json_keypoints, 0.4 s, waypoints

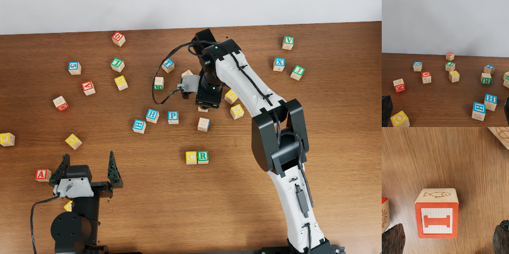R 459 -33 49, 4 15 -99, 98 -18 2, 59. L 242 252 196, 100 2 -5, 2 -100 2, 101. Camera 24 20 910, 37 -1 -93, -4 -100 -1
{"right": {"points": [454.0, -50.4, 167.6, 419.8, -25.9, 48.3, 498.0, -39.9, 49.5]}, "left": {"points": [122.3, 250.3, 201.9, 243.2, 191.9, 196.7, 241.1, 312.7, 194.3]}}

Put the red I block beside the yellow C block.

{"right": {"points": [452.7, -47.0, 139.8, 413.9, -24.8, 21.4, 492.8, -39.0, 20.0]}, "left": {"points": [122.3, 250.3, 202.0, 243.2, 191.9, 196.9, 241.1, 312.7, 194.5]}}
